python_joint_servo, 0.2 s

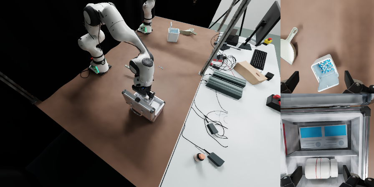R joints -4 29 -10 -106 7 134 81, 629 -660 105, 0 0 -100, -99 12 0, 83. L joints 5 6 -10 -84 3 91 -4, 589 499 461, 1 3 -100, -1 -100 -3, 90. Camera 860 -1142 870, -30 51 -81, 86 51 1
right.servo_j([-0.062, 0.501, -0.168, -1.855, 0.115, 2.346, 1.419])
right.gripper.move(0.083)
left.servo_j([0.083, 0.101, -0.174, -1.471, 0.051, 1.585, -0.077])
left.gripper.move(0.090)

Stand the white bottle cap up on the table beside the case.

right.servo_j([-0.060, 0.516, -0.167, -1.854, 0.116, 2.359, 1.421])
right.gripper.move(0.043)
